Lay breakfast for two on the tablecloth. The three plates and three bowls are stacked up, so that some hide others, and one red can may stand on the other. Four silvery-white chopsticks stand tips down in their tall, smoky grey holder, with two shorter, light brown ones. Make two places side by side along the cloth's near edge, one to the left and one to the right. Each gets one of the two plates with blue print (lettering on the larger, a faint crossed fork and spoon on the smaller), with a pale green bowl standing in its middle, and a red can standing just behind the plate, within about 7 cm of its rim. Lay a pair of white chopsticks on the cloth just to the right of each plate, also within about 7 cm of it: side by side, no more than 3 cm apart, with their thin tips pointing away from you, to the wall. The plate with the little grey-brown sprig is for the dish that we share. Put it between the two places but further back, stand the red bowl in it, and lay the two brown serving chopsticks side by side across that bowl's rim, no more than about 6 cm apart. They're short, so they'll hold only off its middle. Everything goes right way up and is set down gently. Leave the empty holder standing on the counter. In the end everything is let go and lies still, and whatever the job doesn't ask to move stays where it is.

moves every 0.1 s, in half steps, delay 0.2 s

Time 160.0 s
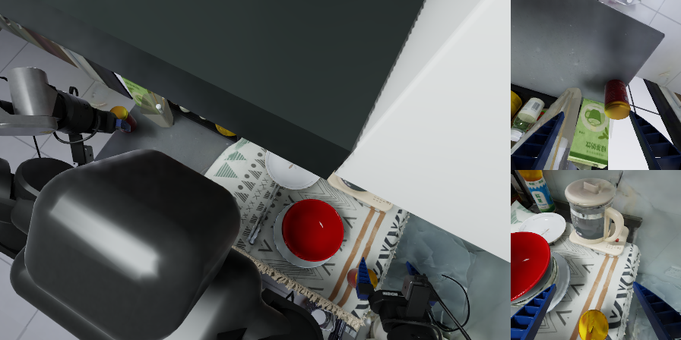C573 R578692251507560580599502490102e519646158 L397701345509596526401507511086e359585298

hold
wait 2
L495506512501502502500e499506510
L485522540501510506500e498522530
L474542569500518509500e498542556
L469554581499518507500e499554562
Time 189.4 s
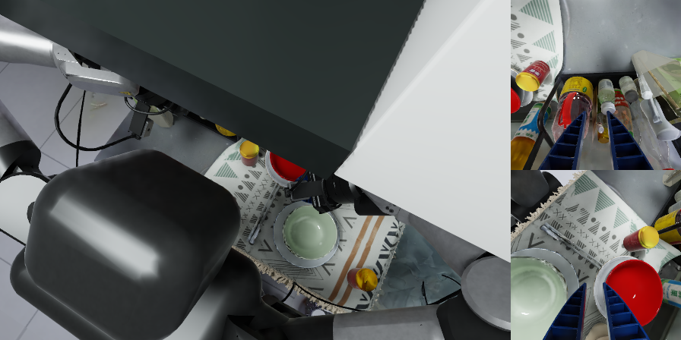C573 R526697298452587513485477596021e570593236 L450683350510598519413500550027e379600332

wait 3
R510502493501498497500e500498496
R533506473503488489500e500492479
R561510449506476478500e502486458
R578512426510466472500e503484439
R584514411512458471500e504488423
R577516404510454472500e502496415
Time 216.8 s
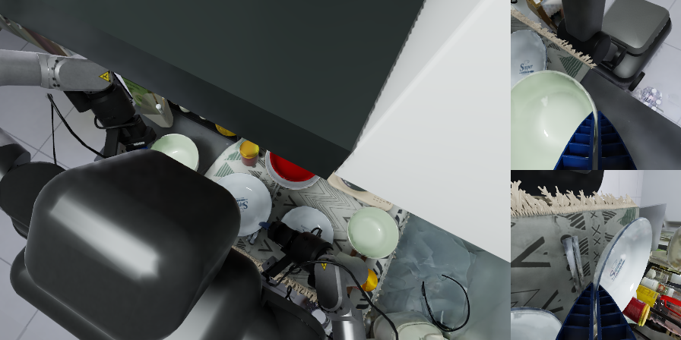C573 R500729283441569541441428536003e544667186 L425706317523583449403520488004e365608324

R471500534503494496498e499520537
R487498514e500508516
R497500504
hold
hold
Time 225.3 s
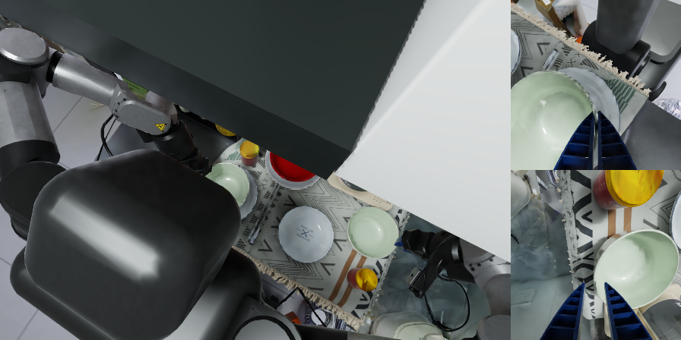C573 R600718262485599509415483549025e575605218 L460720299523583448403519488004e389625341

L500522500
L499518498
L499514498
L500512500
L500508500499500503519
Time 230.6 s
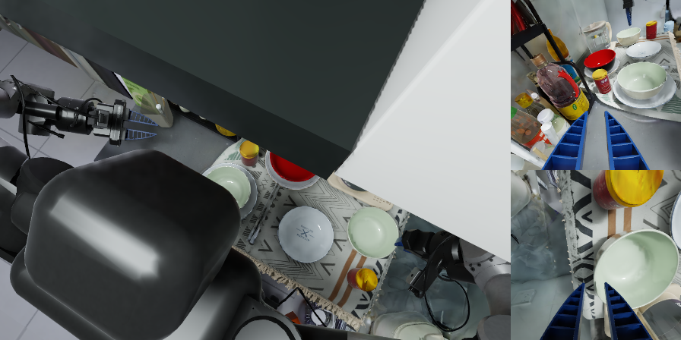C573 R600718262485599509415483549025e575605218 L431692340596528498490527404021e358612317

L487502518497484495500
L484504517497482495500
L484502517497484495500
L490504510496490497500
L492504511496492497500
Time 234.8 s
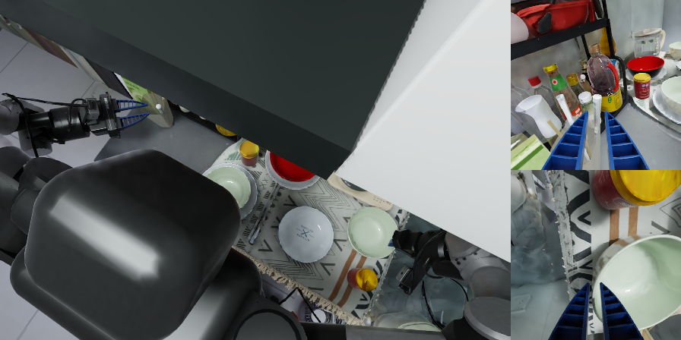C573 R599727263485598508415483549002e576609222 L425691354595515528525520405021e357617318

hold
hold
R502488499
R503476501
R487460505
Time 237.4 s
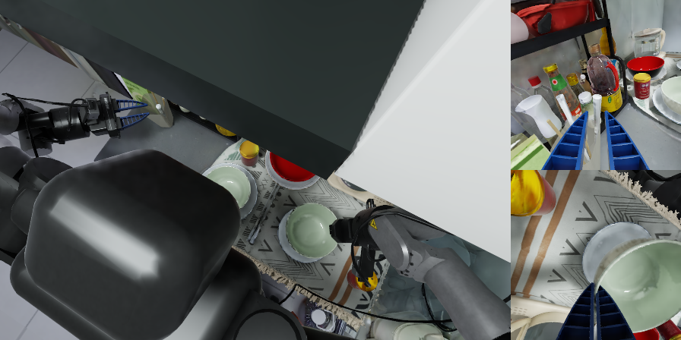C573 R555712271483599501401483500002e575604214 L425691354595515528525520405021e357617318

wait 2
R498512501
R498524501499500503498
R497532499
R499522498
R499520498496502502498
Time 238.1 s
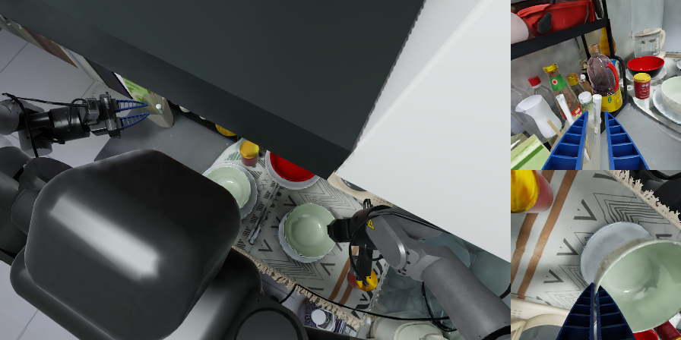C573 R554715271482598502402482499002e575605215 L425691354595515528525520405021e357617318

R500526500
R497530499
R499524498
R499524498496500502498
R500526500
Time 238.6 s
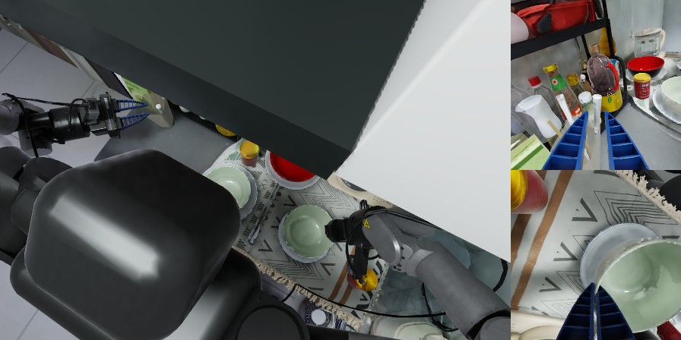C573 R554721271481598500402481500002e576608219 L425691354595515528525520405021e357617318

R499520498
R501514497
R502508499500500500520
R500504500500500500520
R500502500500500500515
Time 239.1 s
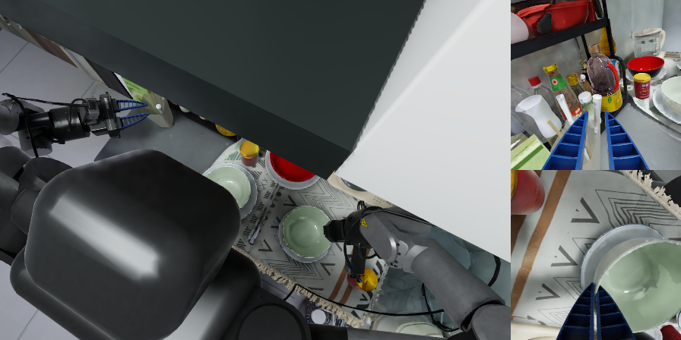C573 R554725271481598499402481500013e576610221 L425691354595515528525520405021e357617318

hold
hold
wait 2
R504486498
R506472499
R508456502
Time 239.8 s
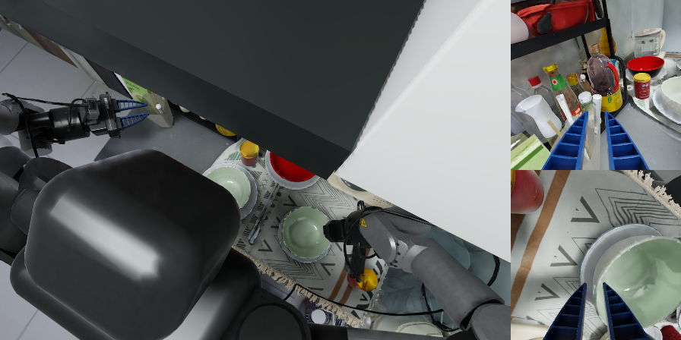C573 R554725271481598499402481500021e576609220 L425691354595515528525520405021e357617318

R507448505
R505452504500500500540
R500460504502500499540
R497478504502500499540
R499490503500500500531
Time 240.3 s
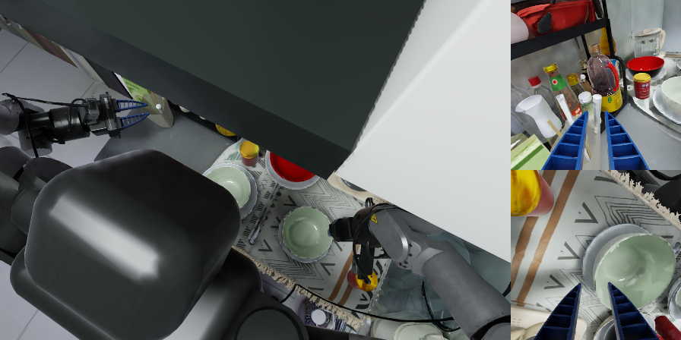C573 R555715271481598499402481500054e575606217 L425691354595515528525520405021e357617318

R498496501500500500519
R499498503500500500507
hold
hold
hold
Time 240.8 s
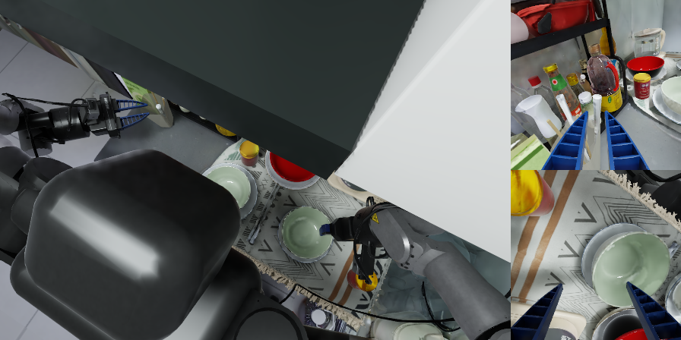C573 R555713271481598499402481501085e575604214 L425691354595515528525520405021e357617318

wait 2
R511498492501500497500e498494492
R542494468499504489500e494484472
R575488437497508481500e487474446
R587484412495512478500e480470425
R581484397496514480500e472478411
R558492398499516485500e467492402
R531506406501516490500e465508405
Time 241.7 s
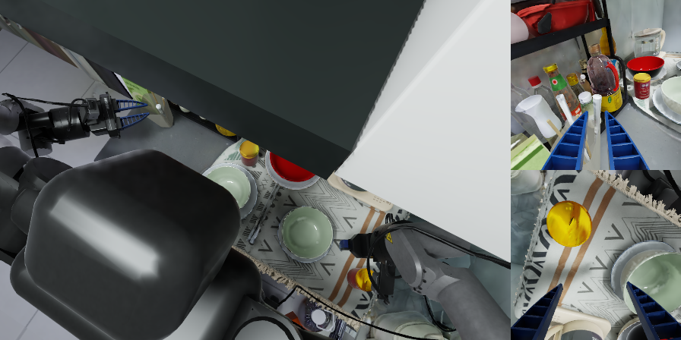C573 R572710255496600497400496507085e571601203 L425691354595515528525520405021e357617318

R503516426503514496500e468524415
R485518456507510501500e474534430
R481514481506506503500e482526458
R490506494e493510483
R497502499
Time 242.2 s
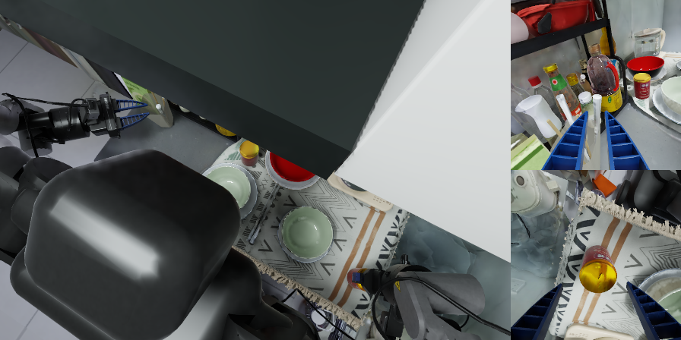C573 R575713239500600500402500518085e565603185 L425691354595515528525520405021e357617318

hold
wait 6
R497512499
R497524499
R497530495
R499526494
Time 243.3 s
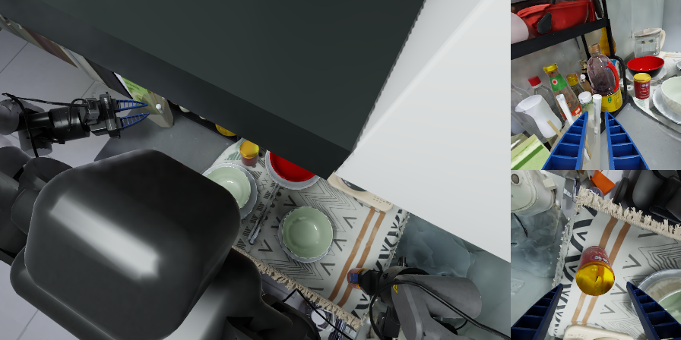C573 R575715240500600501402500517085e565604186 L425691354595515528525520405021e357617318

R499526494
R500526496499498498500
R501526493
R499522494
R501520493
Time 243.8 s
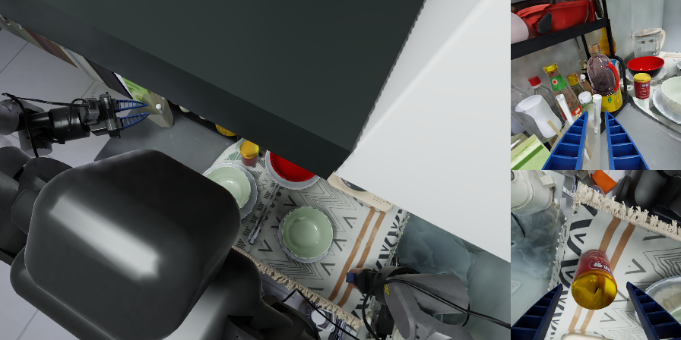C573 R574722240500600501401500516085e568602192 L425691354595515528525520405021e357617318

R499518494
R499518494
R500514496
R502508495498500501463
R502504495498502501463
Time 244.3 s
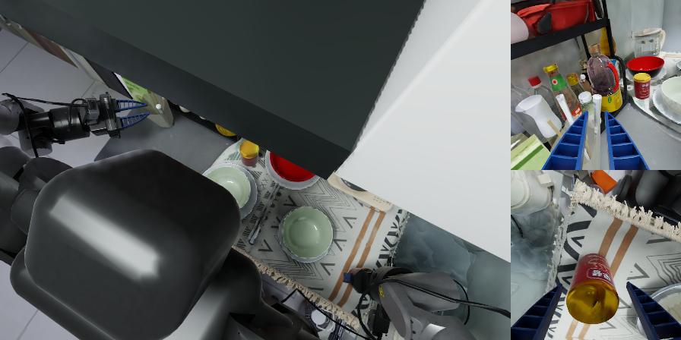C573 R574726240500600501401500516085e570601197 L425691354595515528525520405021e357617318

R503502496500502500476
R501502497500500500491
R501502497500500500491
R500500496500502500491
R501490497
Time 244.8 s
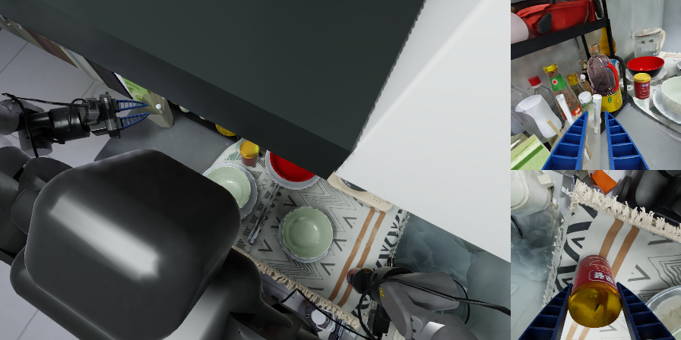C573 R574726240500600501401500516058e570601197 L425691354595515528525520405021e357617318

R501480497
R499468507
R499462510
R499476510
R501490511
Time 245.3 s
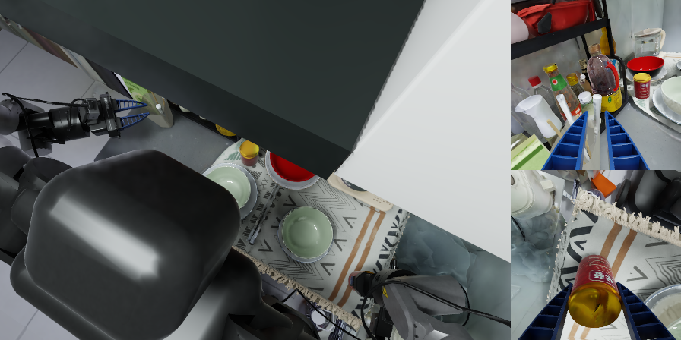C573 R574721238500600499401500517058e568602192 L425691354595515528525520405021e357617318

R500498504
R500498504
R500498504
R500498504
R500498504
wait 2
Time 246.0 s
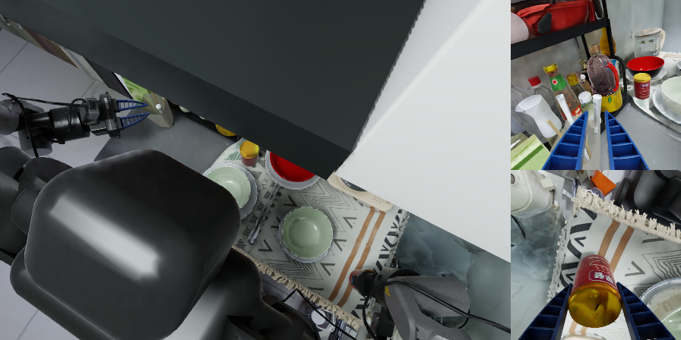C573 R574720239500600500401500517058e568602191 L425691354595515528525520405021e357617318

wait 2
R507498505499500498490e504496512
R523492517495500496490e513488532
R539486538493502490490e522482561
R549482565492504486490e526480586
R538482595495504487490e527482608
R521486623497502490490e521490627
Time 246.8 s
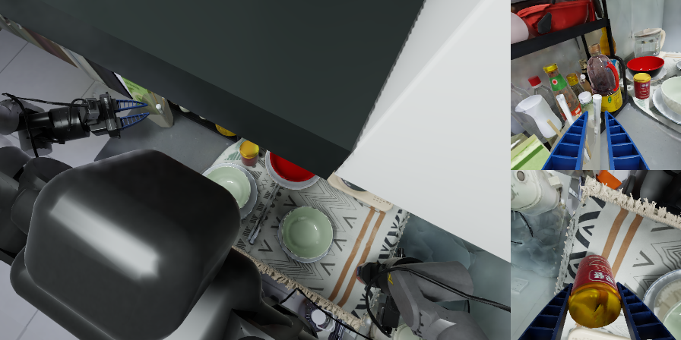C573 R580718247506600497402506520058e570600201 L425691354595515528525520405021e357617318

R489496647502502495490e515504637
R450508652502502499490e504518639
R414518649503502505490e494530633
R392524636504502512490e487538619
R388526608503502514490e482540596
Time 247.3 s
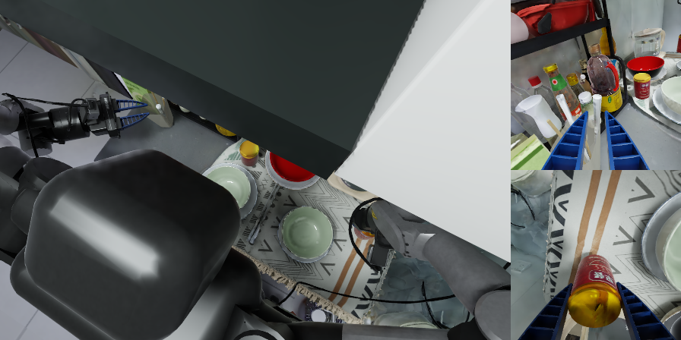C573 R574717282509600498403509524058e573601231 L425691354595515528525520405021e357617318

R403522577503502514490e482534571
R438516545502502508490e488522541
R476508518e493510517
R496504502
hold
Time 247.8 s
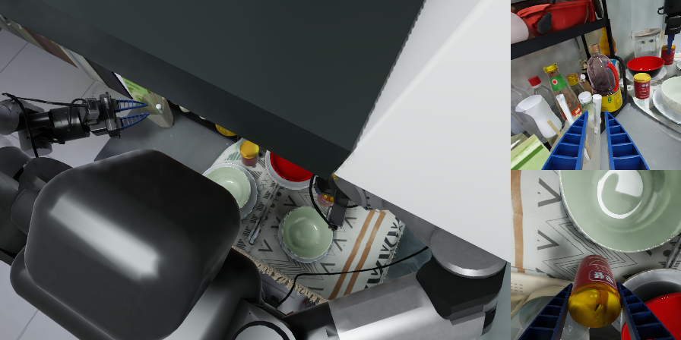C573 R554721300500600500403500526058e570608248 L425691354595515528525520405021e357617318

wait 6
R500512500
R501524497498500501490
R501520497
R499512498
R498510501
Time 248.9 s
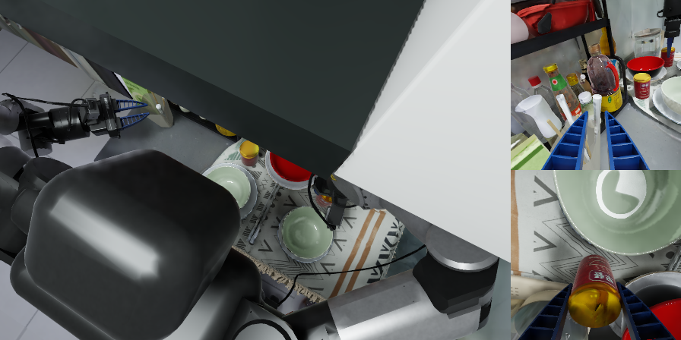C573 R555724299500600499403500526058e570610250 L425691354595515528525520405021e357617318

R500510500
R500508500
R501504502500500500519
R500502500500500500519
R499502498501500502513
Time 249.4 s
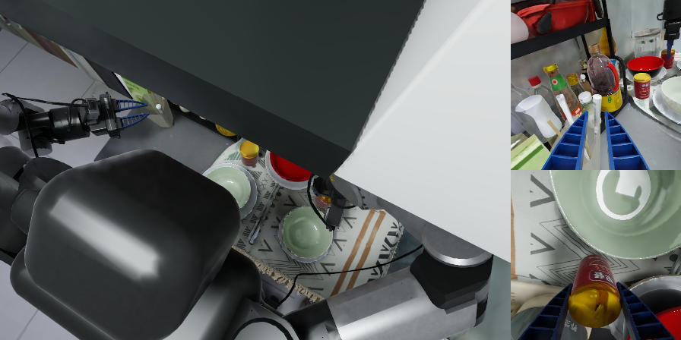C573 R555726300500600499403500526062e569611250 L425691354595515528525520405021e357617318

hold
hold
hold
hold
R500482500
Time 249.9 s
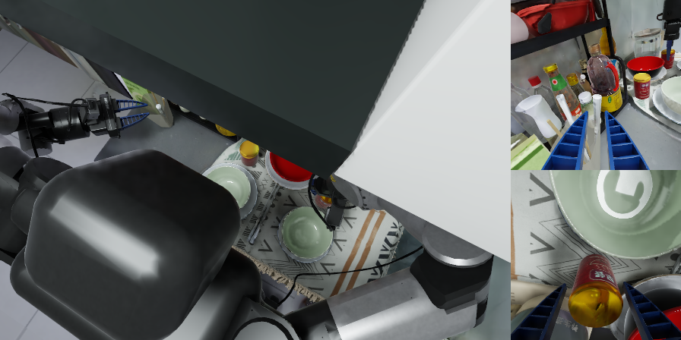C573 R555726299500600500403500526075e570610249 L425691354595515528525520405021e357617318

R500464500
R501450506
R502444508
R510436522502500499471
R518430533502500499471
R521440539502500499466
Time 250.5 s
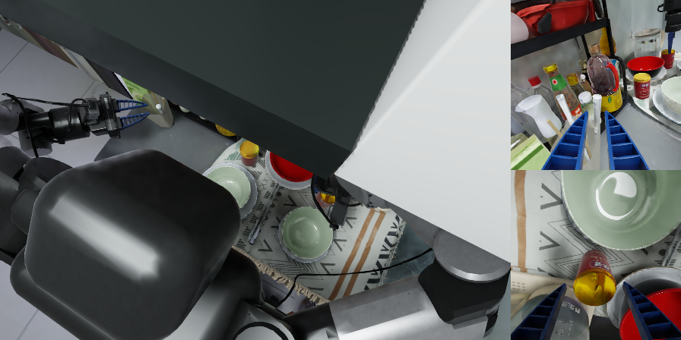C573 R555713301499600499403499526056e570605247 L425691354595515528525520405021e357617318

R520454532502500499481
R510476519502500499490
R503492510
hold
hold
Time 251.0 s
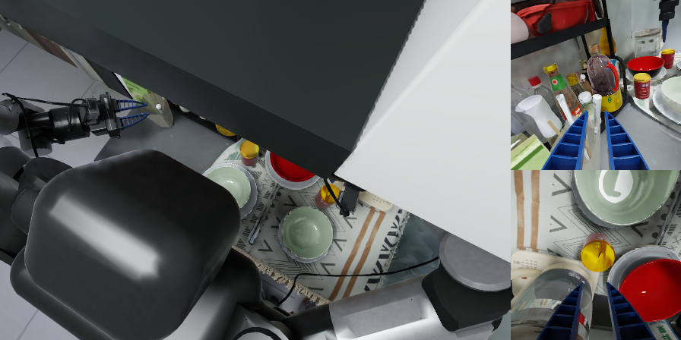C573 R558706305499600499403499526030e569602247 L425691354595515528525520405021e357618318

L511500503502498499500
L522502506
L529502507
L527502508
L529500507502500499500
L526500506
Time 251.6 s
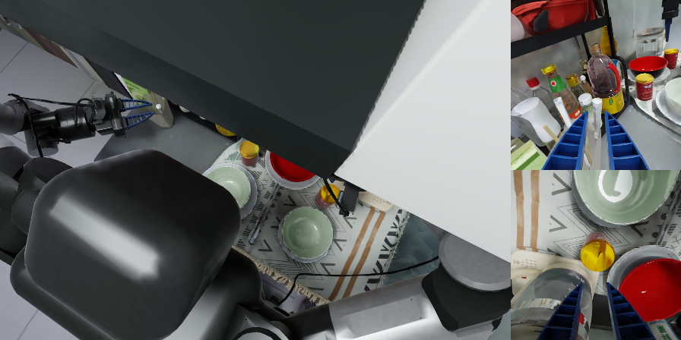C573 R558706306499600500403499526030e569602247 L429692355595515529525520405021e358618318

L521500505
L516500505
L508498502501500497478
L503498501501500497478
L500500500500498500490
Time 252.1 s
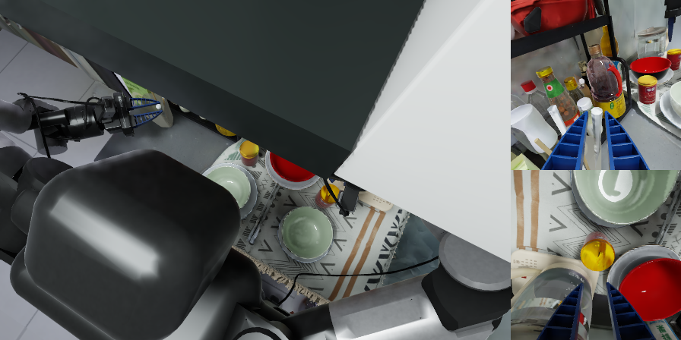C573 R558706306499600500403499526030e569602247 L434692356595514529526521406010e358620319

hold
hold
hold
L496486502
L495470503
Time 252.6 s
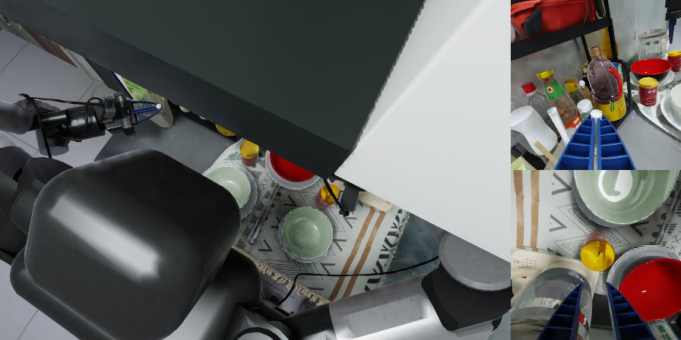C573 R558706306499600500403499526030e569602247 L434692357595514529526521406003e358617318

L493438504500502496498
L491414505499502494498
L489394508499500494498
L490386507499500494498
L488382507499502494498
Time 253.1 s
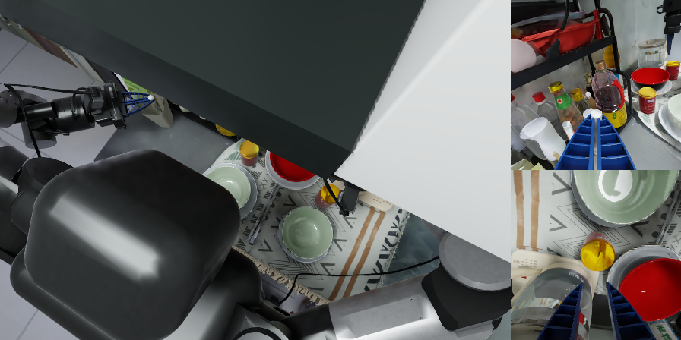C573 R558706306499600500403499526030e569602247 L431676358595512529527517405003e358607314

L488382507499502494498
L489386506500502496498
L495388503500502496498
L498410501
L502432499
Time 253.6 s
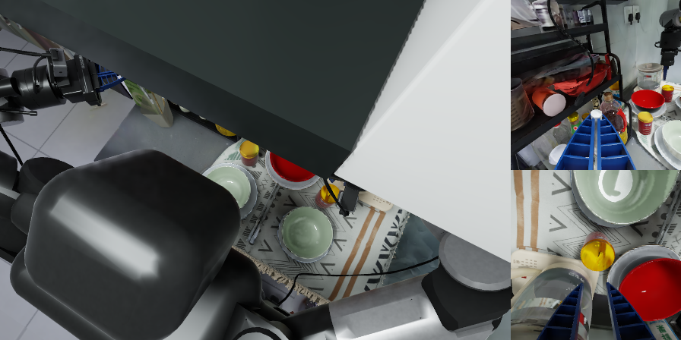C573 R558706306499600500403499526030e569602247 L428648359596508528527513404003e359589304

L504466498
L504486498
hold
hold
hold
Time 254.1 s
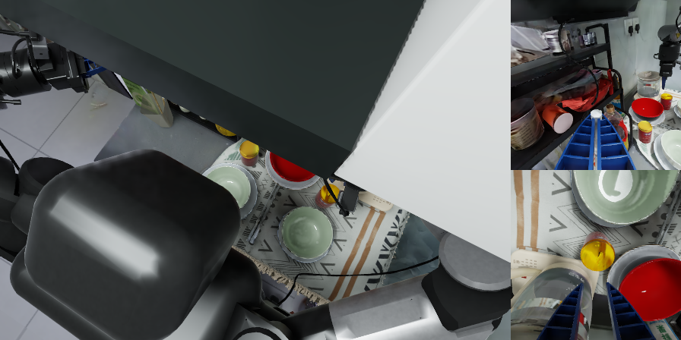C573 R558706306499600500403499526030e569602247 L428639359596508527526514405003e360584300

L508504493500502500498e499502503
L526522481496510502498e501508515
L552544461495522503498e502520533
L574560439492532502498e502534549
L586568419489538501498e500546555
L589566400491542496498e499560557
L589558386495542491498e495574555
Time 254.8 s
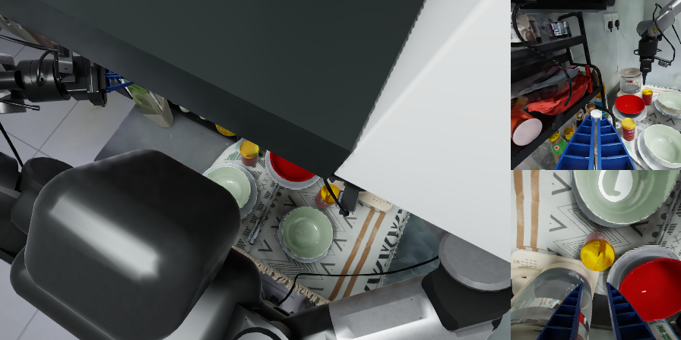C573 R558706306499600500403499526030e569602247 L444652345599511502501509400003e360592308

L584546382497540486498e492584545
L576526384503536480498e489594533
L566510396510530476498e487596518
L554496411514522475498e482598501
L544488431517510473498e474602482
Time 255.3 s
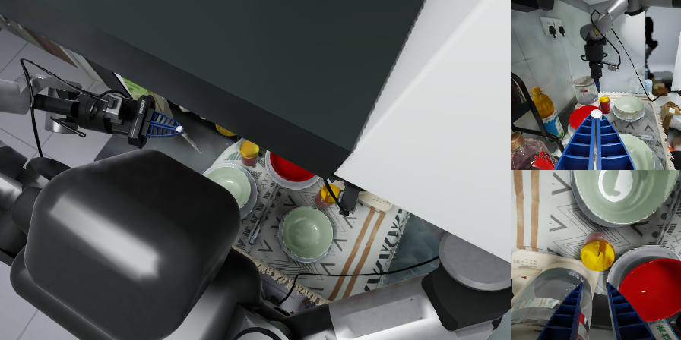C573 R558706306499600500403499526030e569602247 L463661317596498471471515405003e357613315

L535480451519500472498e476592468
L526480472521496475498e480578463
L518480490521492480498e483564459
L512484501519488485498e484548461
L507488505513488491498e489532467
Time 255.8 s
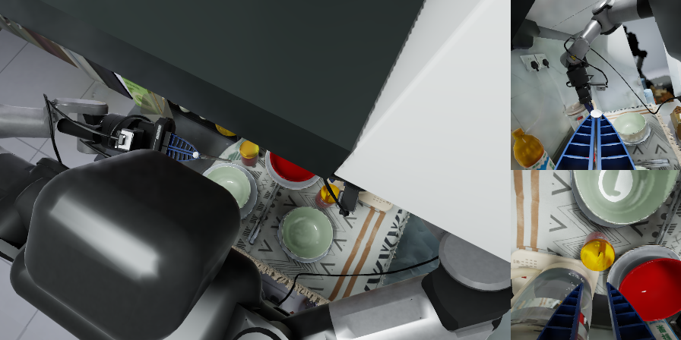C573 R558706306499600500403499526030e569602247 L470657308594485468475536410003e353630311

L503492505508492493498e493518479
L501496502e497508490
hold
hold
hold
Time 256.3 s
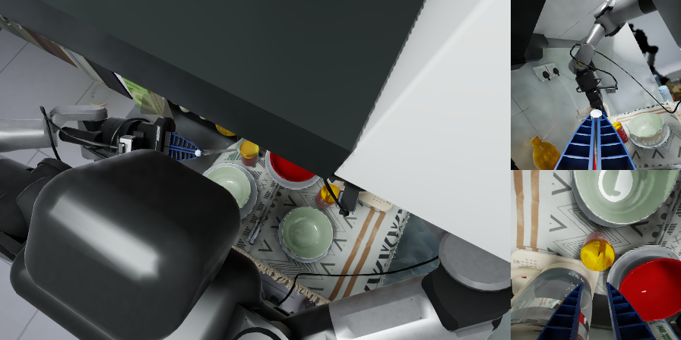C573 R558706306499600500403499526030e569602247 L471656308595483473483544412003e351636306

hold
R495500498499502503500e500500500
R477502494499504507500e502500499
R450504491498506517500e503504496
R423504485496510527500e503506494
R404500482496514534500e506508490
R389492480495518541500e507508487
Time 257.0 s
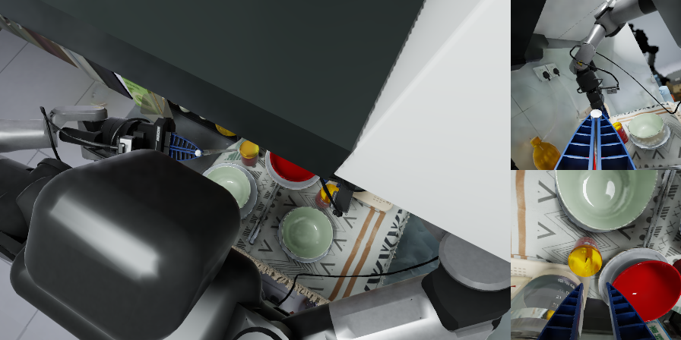C573 R549706304488599499405489531030e569603247 L471656308595482473483544412003e351636306

R378482480495520546500e509510486
R372472483494524549500e509510486
R370458486491526550500e509512486
R374446491487528552500e509514486
R381434498487532552500e508514485
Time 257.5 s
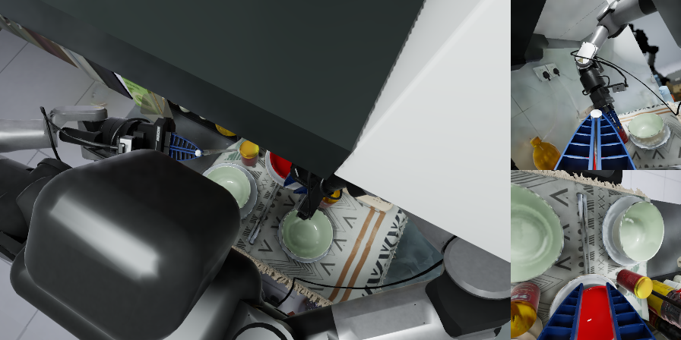C573 R514698300444583500429452552030e571605244 L471656308595482473483544412003e351636306

R393428503485534551500e508512482
R406422507484534550500e508512485
R421422513482534546500e508512485
R434424517481532544500e506512485
R449430519479530541500e506510485
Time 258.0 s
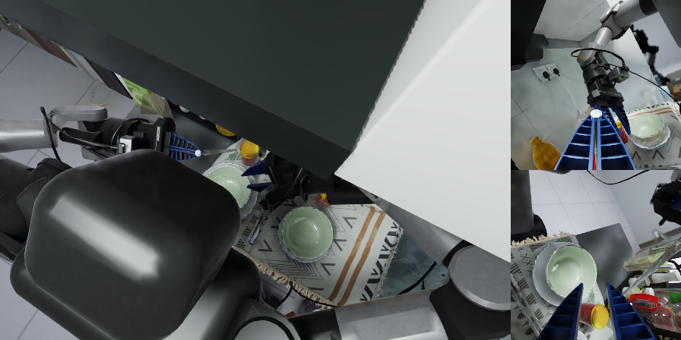C573 R488679303415551513475440576030e573608240 L471656308595482473483544412003e351636306

R463438520481528536500e506510485
R472444520480526531500e504508486
R480454518483522527500e505506488
R487464514486518521500e503506489
R493476508490512515500e502504492
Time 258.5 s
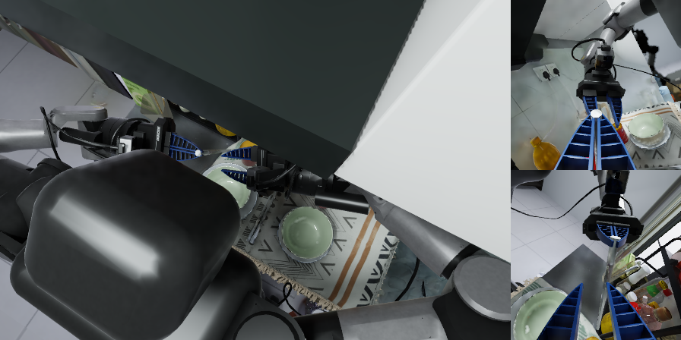C573 R480664309408529527511452587030e574610238 L471656308595482473483544412003e351636306

R496484505493506508500e502502495
R499494503e501500497
hold
hold
hold
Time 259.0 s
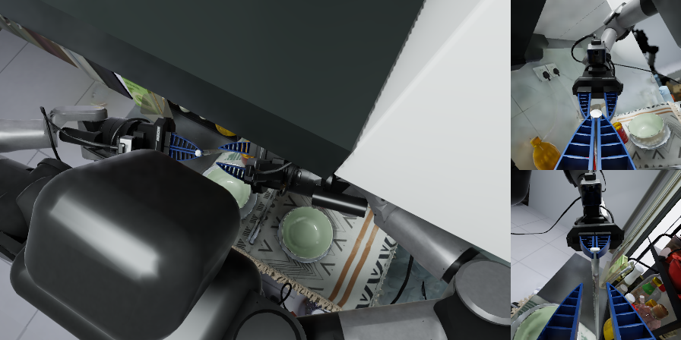C573 R479662310408526530517456588030e574611237 L471656308595482473483544412003e351636306

hold
R494502501
R488504504
R482506505
R484504504
R486504503
R488502502
